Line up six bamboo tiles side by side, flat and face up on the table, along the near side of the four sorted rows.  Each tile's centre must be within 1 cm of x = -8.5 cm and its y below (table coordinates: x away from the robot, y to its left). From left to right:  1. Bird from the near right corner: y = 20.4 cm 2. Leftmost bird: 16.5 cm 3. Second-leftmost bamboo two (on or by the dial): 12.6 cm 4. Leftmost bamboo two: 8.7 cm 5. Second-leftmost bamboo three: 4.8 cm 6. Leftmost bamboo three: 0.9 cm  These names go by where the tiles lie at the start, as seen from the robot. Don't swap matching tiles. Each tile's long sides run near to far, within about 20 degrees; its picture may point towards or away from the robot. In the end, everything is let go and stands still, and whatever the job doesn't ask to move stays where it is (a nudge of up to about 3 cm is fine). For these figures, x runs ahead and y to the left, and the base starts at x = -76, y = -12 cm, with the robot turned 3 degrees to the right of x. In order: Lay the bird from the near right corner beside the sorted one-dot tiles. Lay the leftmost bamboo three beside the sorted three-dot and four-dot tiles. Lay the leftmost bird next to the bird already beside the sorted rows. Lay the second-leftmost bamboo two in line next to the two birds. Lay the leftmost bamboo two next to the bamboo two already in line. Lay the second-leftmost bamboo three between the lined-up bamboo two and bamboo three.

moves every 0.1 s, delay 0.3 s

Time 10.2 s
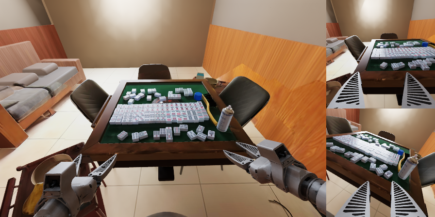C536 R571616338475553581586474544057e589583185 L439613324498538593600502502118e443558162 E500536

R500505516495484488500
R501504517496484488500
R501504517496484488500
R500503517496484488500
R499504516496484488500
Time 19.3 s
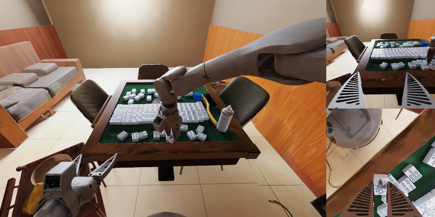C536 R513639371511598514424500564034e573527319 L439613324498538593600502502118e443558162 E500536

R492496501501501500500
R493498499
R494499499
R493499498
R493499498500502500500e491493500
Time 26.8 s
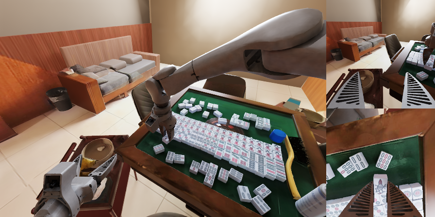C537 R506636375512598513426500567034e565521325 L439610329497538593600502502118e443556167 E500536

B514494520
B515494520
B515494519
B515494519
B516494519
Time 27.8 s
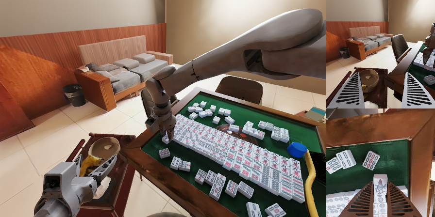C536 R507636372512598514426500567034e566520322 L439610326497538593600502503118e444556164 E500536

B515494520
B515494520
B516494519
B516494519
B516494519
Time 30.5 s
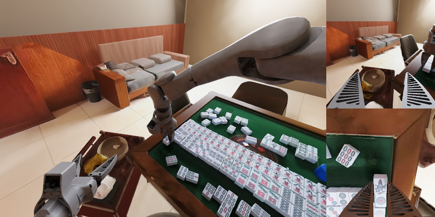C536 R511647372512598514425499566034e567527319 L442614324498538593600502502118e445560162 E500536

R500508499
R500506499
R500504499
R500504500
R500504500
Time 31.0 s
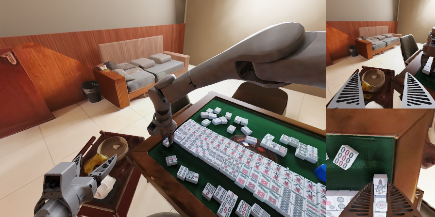C536 R511650371512598514425499567034e567529319 L442614324498538593600502502118e445560162 E500536

R501503499
hold
hold
hold
hold
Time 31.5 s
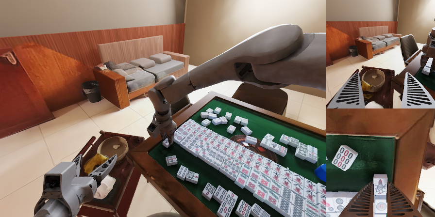C536 R511651371512598514425499566034e567530319 L442614324498538593600502502118e445560162 E500536

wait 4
R500500500499499500514
R500500500499499500509
hold
hold
hold
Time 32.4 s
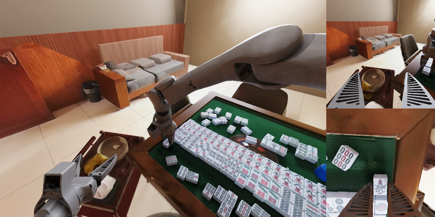C536 R511651371511598514424500566041e567530319 L442614324498538593600502502118e445560162 E500536

hold
R500496500
R499492500
R500482501
R499475501
R510478508502503500510
R523484514503505500510
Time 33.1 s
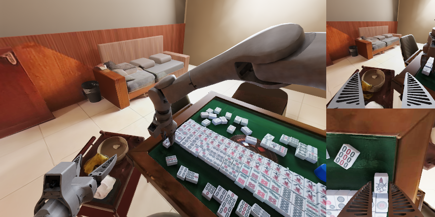C536 R512649371512598513424501565043e567529319 L442614324498538593600502502118e445560162 E500536

R522490513503505500507
R524494514503506499500
R528497516503507499500
R531498519504507499500
R522498514503505499500
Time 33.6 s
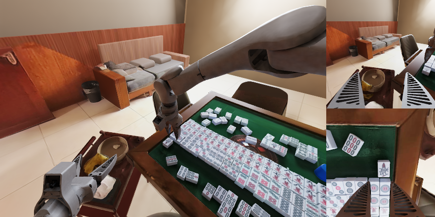C536 R519642376514598516428499569052e572523319 L442614324498538593600502502118e445560162 E500536

R522497514503504499500
R528497517504505499500
R533497520504507499500
R523498514503505499500
R523498515504505499500
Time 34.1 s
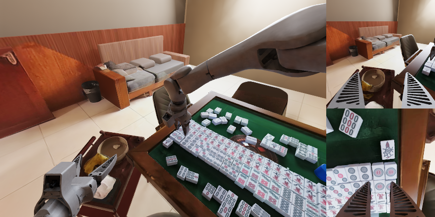C536 R533641383518596519435497576053e577522318 L442614324498538593600502502118e445560162 E500536

R528498518504506499500
R532497520504507499500
R523498515503505499500
R523499514503504499500
R528499517504505499500
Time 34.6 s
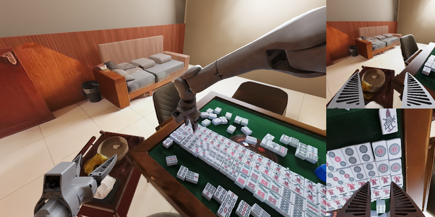C536 R547641391522595523442494581053e582522318 L442614324498538593600502502118e445560162 E500536

R533499519504507499500
R523499513503505499500
R524499513503505499500e508510498
R529499516503506499500e508512498
R533501517503507499500
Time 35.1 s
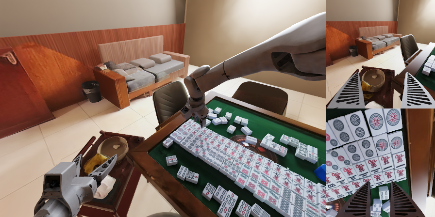C536 R560640399526593526450490586053e586524317 L442614324498538593600502502118e445560162 E500536

R522500512503505499500
R522501512502504499500
R529501516503505499500
R531501516503505499500
R518501510502503499500
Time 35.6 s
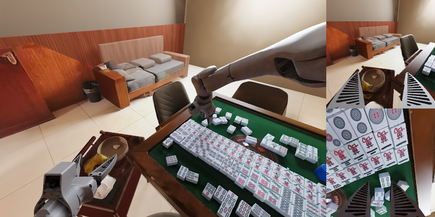C536 R573640406531591528457487589053e589528316 L442614324498538593600502502118e445560162 E500536

R514503509
R514504509
R514504508
R512503507
R510503506
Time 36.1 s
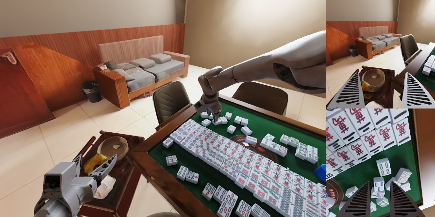C536 R584641412534589529462484591053e590531316 L442614324498538593600502502118e445560162 E500536

R505502503
R504501502
R504501503
R505501504
R505502504
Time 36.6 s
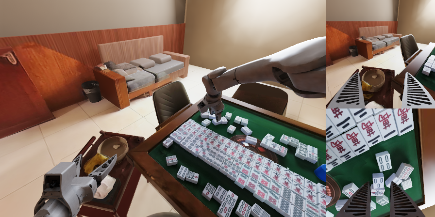C536 R589642415534589529462484591053e590534316 L442614324498538593600502502118e445560162 E500536

R504502503
R503501503
R502500503
R501500502
hold
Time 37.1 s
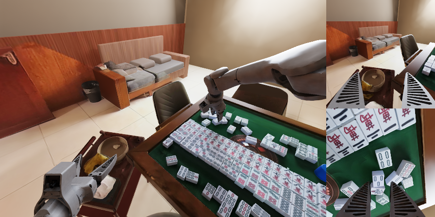C536 R592642416534589529462484591053e590535315 L442614324498538593600502502118e445560162 E500536

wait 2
R499503500
R499505499
R499510499
R500513499
R500514499
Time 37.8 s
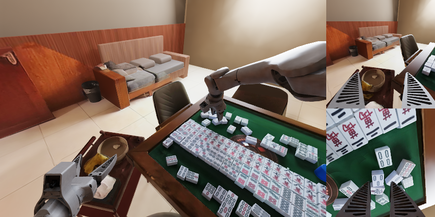C536 R592643416534589529462484591053e590536315 L442614324498538593600502502118e445560162 E500536

R499514499
R499511500
R499508500
R498505500
R497502500
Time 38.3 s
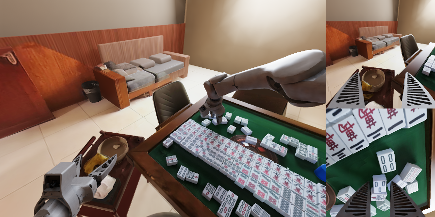C536 R593649416534589529462484591053e589540315 L442614324498538593600502502118e445560162 E500536

R498500501500500501476
R498500501500500501476
R498500501500500500490
R498500500500500500494
R498500500500500500494
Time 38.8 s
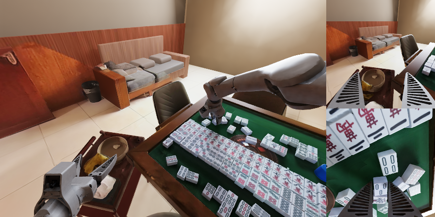C536 R593651416534589529462485591037e589541315 L442614324498538593600502502118e445560162 E500536

R499500500500500501494
R499495500500500501504
R500489500
R501479501
R502473501
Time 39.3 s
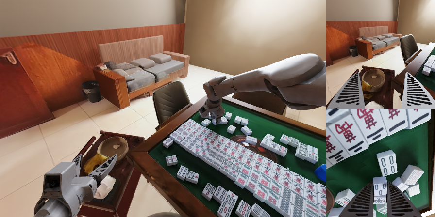C536 R592651416534589529462484591035e589541315 L442614324498538593600502502118e445560162 E500536

R497475492501499500500
R492480482501498499500
R488487475500496500500
R486493472501495500500e522482490
R486496470501495500500e521486489
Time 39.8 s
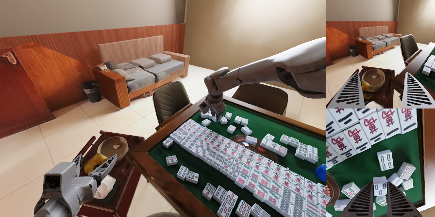C536 R590642413533590530460484590035e593533315 L442614324498538593600502502118e445560162 E500536

R492498482
R492497484501497500500
R489498476501496499500
R485498470500495499500
R492497483500497500500
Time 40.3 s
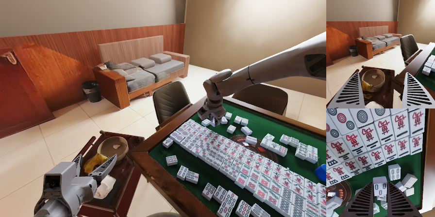C536 R582640400530590532453484587035e601524311 L442614324498538593600502502118e445560162 E500536

R492497484501496500500
R488498476501495500500
R484499469500495500500
R492498483501497499500
R492498483501497499500
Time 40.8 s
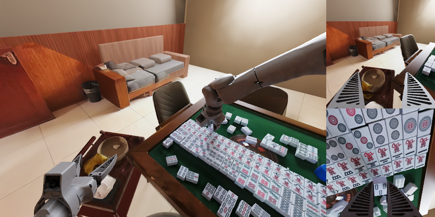C536 R575640388527590535446484583035e604520308 L442614324498538593600502502118e445560162 E500536

R487498476501495500500e506499496
R484499470500494500500e506500496
R491499482
R490498483501497500500
R485497476501495500500
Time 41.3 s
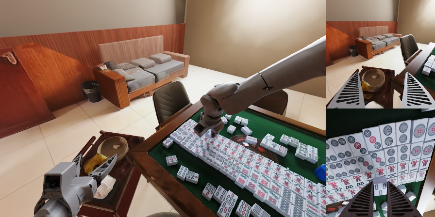C536 R568640375524590537439484578035e607517307 L442614324498538593600502502118e445560162 E500536

R482499470500494500500
R491499483500497500500
R491499483501497499500
R486498476501495499500
R481500469500494500500
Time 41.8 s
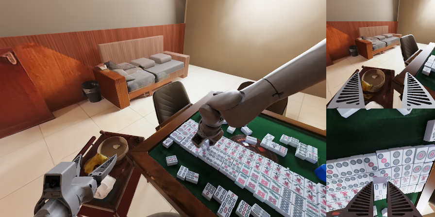C536 R561640363521590538434484573035e607517306 L442614324498538593600502502118e445560162 E500536

R488500482500496500500
R488501482500497500500
R485501478501497500500
R485503475500496500500
R489505478
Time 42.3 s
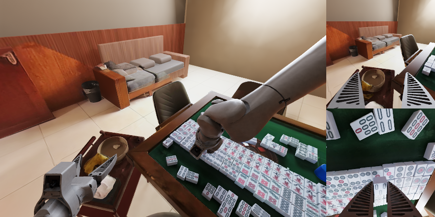C536 R555639352519590540429485569035e604517308 L442614324498538593600502502118e445560162 E500536

R491505483
R494506485
R495505487
R496504490
R498503494
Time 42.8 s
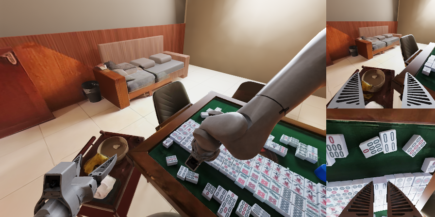C536 R549640342517589541427484566035e600521311 L442614324498538593600502502118e445560162 E500536

R499502495
R498501495
R498502494
R498502494
R498502494
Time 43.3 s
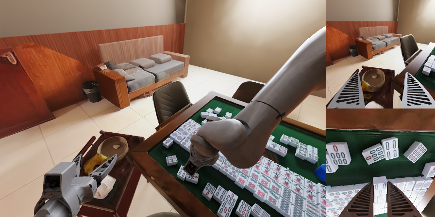C536 R547642339517589541426484566035e597524313 L442614324498538593600502502118e445560162 E500536

R498502495e482487506
R499500498e484487505
R498496505
R500498503
R501499502
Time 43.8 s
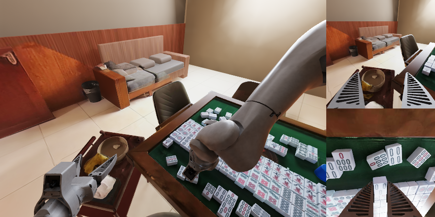C536 R546643335518590540427485566035e593523314 L442614324498538593600502502118e445560162 E500536

R501499502
R501499502
hold
hold
hold
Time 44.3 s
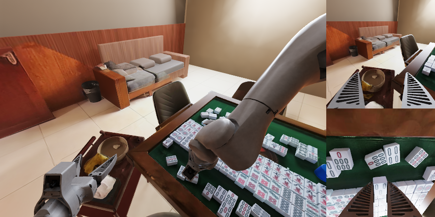C536 R546643336517590541426484566035e591522315 L442614324498538593600502502118e445560162 E500536

hold
R500502501
R500504502
R500508500
R501511499
R500512499e494503502
R499511499e493502503
R499508498
R500507497
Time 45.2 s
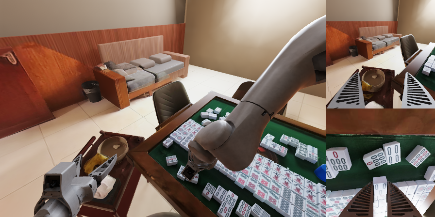C536 R546645337518589541427484566035e590523315 L442614324498538593600502502118e445560162 E500536

R501508496
R501509497
R501507498e493498502
R500505498e492495502
R499504499
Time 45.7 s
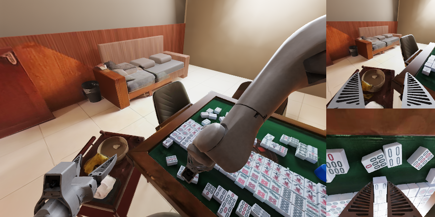C536 R546648337518589541427484566035e588524316 L442614324498538593600502502118e445560162 E500536

R500503499
R501503498
R500503497
R500502497
R501502497
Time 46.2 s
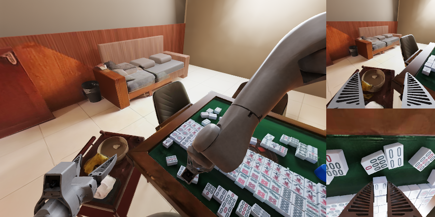C536 R546650337518589541427484566035e586523317 L442614324498538593600502502118e445560162 E500536

R501502498
R500502498
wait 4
R500500500500501500514
R500500500500501500508
hold
hold
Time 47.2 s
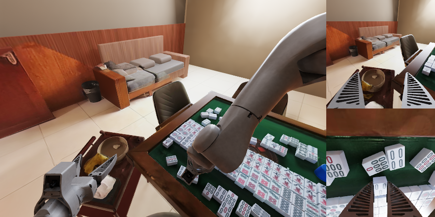C536 R546650337518590541427484566036e586524317 L442614324498538593600502502118e445560162 E500536

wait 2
R500496500
R500492500
R501483502
R501476502
R508479514500496500515e502452491
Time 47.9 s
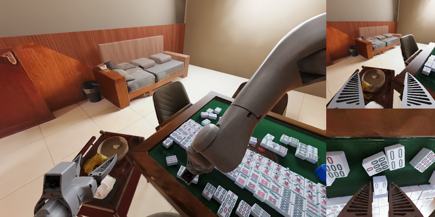C536 R546650336518590541427484567043e586522316 L442614324498538593600502502118e445560162 E500536

R516486525501492499515e504443486
R511487527502493499509
R510491528502492499500
R517496530501491499500
R519496532501491499500
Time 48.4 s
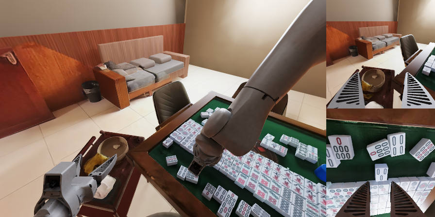C536 R551642341517590541423486563056e588506313 L442614324498538593600502502118e445560162 E500536

R511496523501493499500
R512497523501493499500
R517498527501491498500
R519497531501491498500
R512498522501493499500e510496493
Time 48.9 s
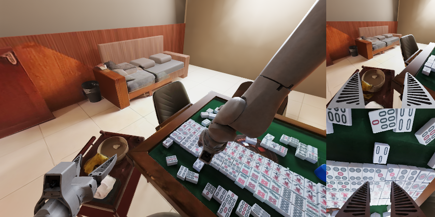C536 R559641354514589544415487552056e592495307 L442614324498538593600502502118e445560162 E500536

R513498522501493499500e512499494
R519500525500492499500
R521499530500491498500
R513498521500494499500
R514498521500493499500e517506494
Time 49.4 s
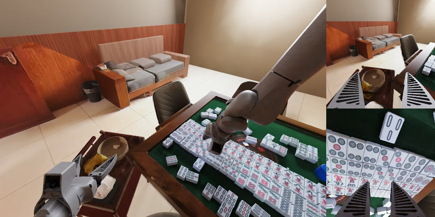C536 R568641367510588547409489539056e595492304 L442614324498538593600502502118e445560162 E500536

R518499526501491498500e522510493
R525501528500492498500
R517502517499495499500
R516501519500494498500e517513495
R519502524500491498500e521518495
